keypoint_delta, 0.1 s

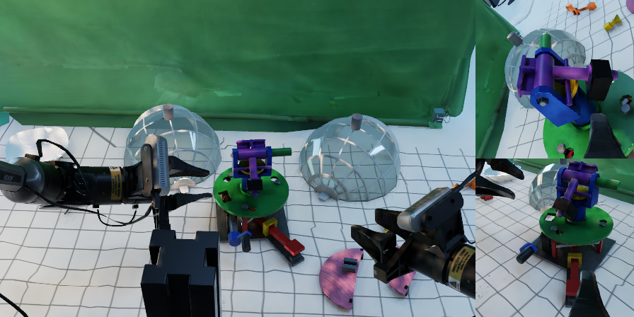R 188 544 502, -61 26 75, 77 1 63, 43. L -57 573 616, 90 29 33, 10 60 -79, 28. Camera 718, 0 64 77, 100 0 0

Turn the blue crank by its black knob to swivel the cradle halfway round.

R500500500504500503497500497 L495483487493500525485511519
